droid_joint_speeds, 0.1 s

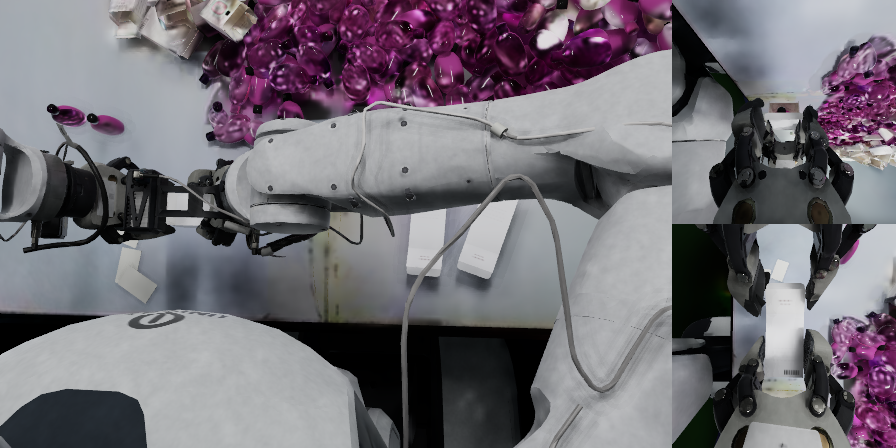R joints -9 -67 -18 -109 -22 2 31, 255 134 133, -2 70 -72, 100 1 -2, 51. L joints 26 -14 -6 -127 -143 36 42, 256 189 143, -2 -41 -91, 100 -1 -2, 49. Camera 154 -194 854, 11 21 -97, 2 -98 -21

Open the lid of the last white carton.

[0.00, 0.00, 0.00, 0.00, 0.00, 0.00, 0.00, 0.61, 0.00, 0.00, 0.00, -0.01, 0.00, -0.01, 0.01, 0.44]
